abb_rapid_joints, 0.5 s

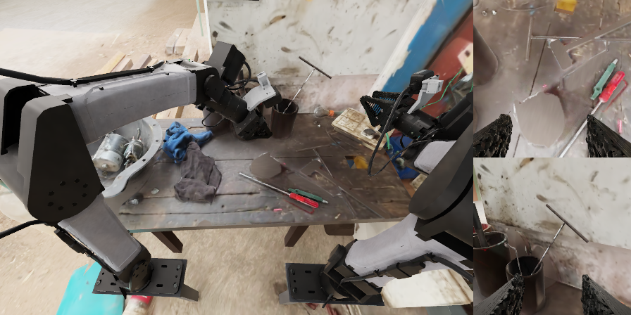R joints -40 89 44 47 -72 4, 380 -338 265, 85 52 0, 52 -85 -4, 44. L joints -31 98 82 -37 31 32, 330 -69 204, 17 -70 -69, -97 -26 3, 56. Camera -67 -17 575, 62 4 -78, 4 -100 -2
T_ROB_R: MoveAbsJ [-40.0,89.5,44.2,46.8,-71.9,3.8], vmax, fine, tool0;
T_ROB_R: g_MoveTo 44.5;
T_ROB_L: MoveAbsJ [-31.1,97.8,81.8,-37.3,30.9,32.4], vmax, fine, tool0;
T_ROB_L: g_MoveTo 55.6;

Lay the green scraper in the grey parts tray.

T_ROB_R: MoveAbsJ [-44.3,90.8,48.0,44.8,-79.7,2.4], vmax, fine, tool0;
T_ROB_R: g_MoveTo 45.7;
T_ROB_L: MoveAbsJ [-51.9,121.3,106.2,-57.5,17.8,43.0], vmax, fine, tool0;
T_ROB_L: g_MoveTo 31.9;
